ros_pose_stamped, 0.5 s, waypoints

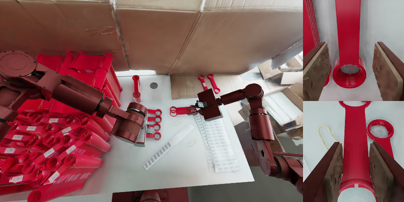R 455 -205 56, -6 77 -63, 100 8 0, 19. L 338 39 55, 0 0 -100, -100 6 0, 33. Base. Head 0 62. Camera 179 -1 688, 47 -1 -88, 0 -100 1
right_pose: {position: {x: 0.4552, y: -0.2050, z: 0.0558}, orientation: {x: -0.613, y: -0.664, z: -0.292, w: 0.315}}
right_gripper: {position: 0.0193}
left_pose: {position: {x: 0.3380, y: 0.0387, z: 0.0551}, orientation: {x: -0.685, y: 0.729, z: -0.001, w: 0.002}}
left_gripper: {position: 0.0330}
base: {forward: 0.0000, left: 0.0000, turn_left: 0.000}
head: {pan: 0.000, tilt: 1.082}

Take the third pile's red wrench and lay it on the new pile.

right_pose: {position: {x: 0.4584, y: -0.2161, z: 0.0422}, orientation: {x: -0.610, y: -0.665, z: -0.289, w: 0.319}}
right_gripper: {position: 0.0000}
left_pose: {position: {x: 0.3377, y: 0.0389, z: 0.0547}, orientation: {x: -0.685, y: 0.729, z: -0.001, w: 0.002}}
base: {forward: -0.0001, left: 0.0000, turn_left: 0.000}
